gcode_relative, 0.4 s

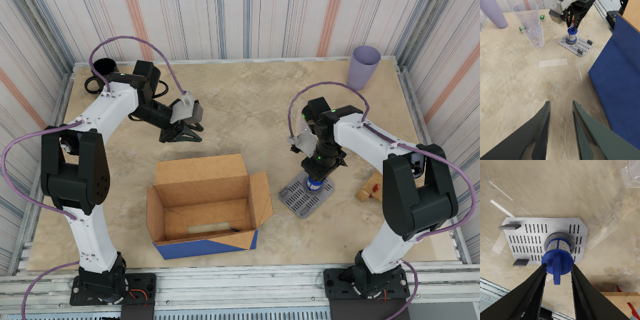R 274 -214 69, 1 0 -100, 67 -75 1, 33. L 356 101 155, -7 -76 -64, -100 9 0, 29. Camera -169 -2 936, 50 0 -87, -2 -100 -1

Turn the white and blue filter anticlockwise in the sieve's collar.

T1 G91 G1 X0.5 Y-0.7 Z-0.5 A0.2 B0.0 C0.0 S34.0
T2 G91 G1 X0.0 Y0.0 Z0.0 A0.0 B0.0 C0.0 S29.7
